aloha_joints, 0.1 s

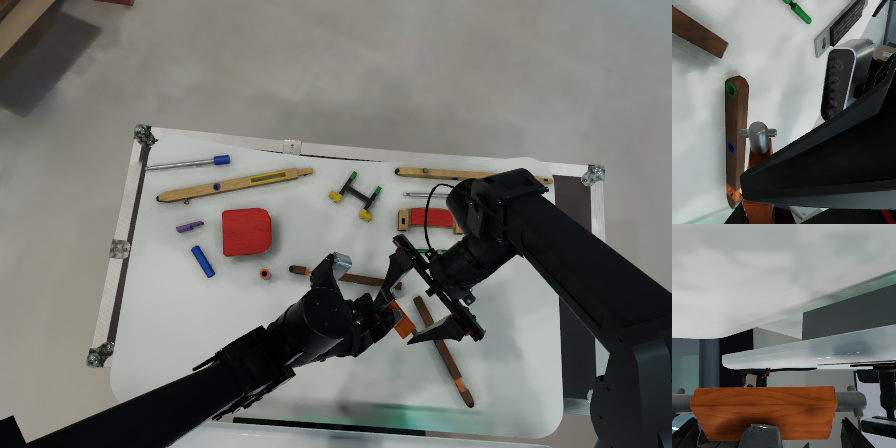R joints 18 125 82 -76 -49 55, 244 -82 113, -57 61 -54, -75 -66 4, 69. L joints -51 105 46 20 15 -91, 242 -77 105, 23 -75 -62, 46 -48 75, 8. Camera 226 3 759, 22 1 -98, 7 -100 0
[-0.898, 1.839, 0.795, 0.355, 0.256, -1.593, 0.10, 0.322, 2.178, 1.437, -1.324, -0.860, 0.954, 0.79]

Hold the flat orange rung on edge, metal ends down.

[-0.898, 1.839, 0.795, 0.355, 0.256, -1.593, 0.00, 0.309, 2.182, 1.449, -1.344, -0.852, 0.938, 0.80]
